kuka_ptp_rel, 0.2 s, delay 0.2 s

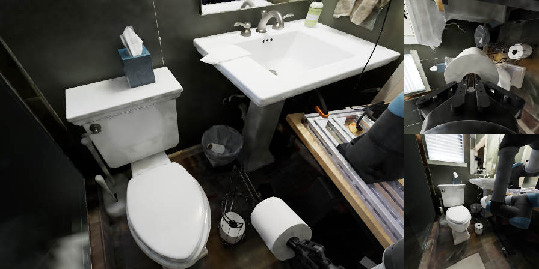R joints -138 -16 97 52 -208 50, 293 150 670, 36 -87 -34, -7 34 -94, 12. Camera 565 273 1275, -11 -68 -72, -99 16 0

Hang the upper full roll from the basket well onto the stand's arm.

PTP_REL {A1 -1.19, A2 0.40, A3 0.51, A4 -1.23, A5 0.89, A6 -0.70}
GRIP(40.1)
